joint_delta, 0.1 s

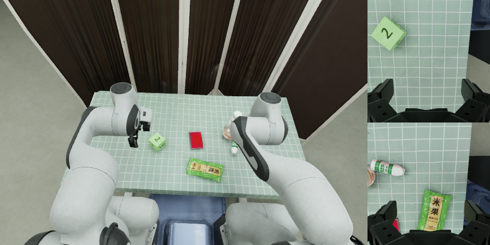R joints 0 -40 1 -154 -1 112 45, 322 -250 288, -4 -3 -100, -100 -2 4, 85. L joints 0 -40 1 -153 1 112 45, 330 260 300, -2 0 -100, -100 -2 2, 85. Camera -126 46 1135, 55 0 -83, 4 -100 2

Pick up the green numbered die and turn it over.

L489533502496501537526500
